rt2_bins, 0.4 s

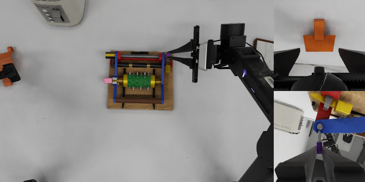R 437 -100 116, 7 97 -25, -96 0 -29, 10. L 386 468 63, 61 20 -76, -31 95 0, 87. Camera 160 5 759, 24 0 -97, 2 -100 0

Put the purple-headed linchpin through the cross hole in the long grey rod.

0 130 128 123 128 128 128 255 128 128 128 128 128 128 0
